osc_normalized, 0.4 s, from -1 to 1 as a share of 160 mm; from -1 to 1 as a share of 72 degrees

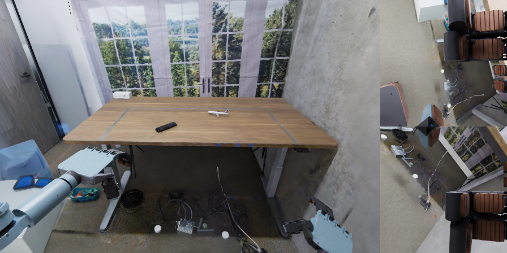R 454 -382 -72, 50 26 -82, -46 89 0, 126, tips -77 -49 122, -117 -191 103, -92 -204 99, -14 -82 62, 5 -92 53. L 467 241 101, 0 0 -100, 99 14 0, 111, tips -78 58 117, -102 182 108, -78 195 104, -12 82 61, 8 92 53. Base. Camera 50 0 526, 88 1 -47, 1 -100 0

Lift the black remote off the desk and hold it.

[-0.057, 0.485, 0.376, -0.145, 0.100, 0.257, -0.38, 0.009, -0.043, -0.017, 0.067, 0.110, 0.063, 0.063, 0.109, 0.066, 0.000, 0.000, 0.000, 0.000, 0.000, 0.000, -0.003, 0.004, -0.010, -0.002, 0.003, 0.002, 0.12, 0.017, 0.068, -0.036, 0.096, -0.198, 0.047, 0.088, -0.197, 0.056, 0.000, 0.000, 0.000, 0.000, 0.000, 0.000, 0.000, 0.000, -0.001]
